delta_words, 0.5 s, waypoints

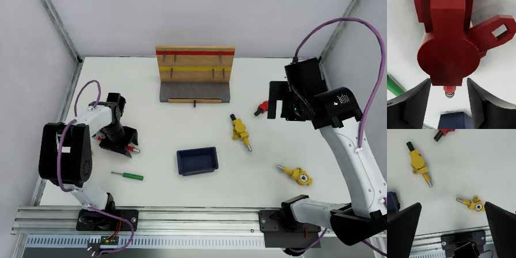R 277 640 425, 13 75 65, 99 -9 -10, 90. L -238 915 434, -1 100 0, 31 1 95, 54. Camera 938, 0 87 50, 100 0 0

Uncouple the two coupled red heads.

R right 0 L right 3 down 1 tipaway 1 cw 1 close 1
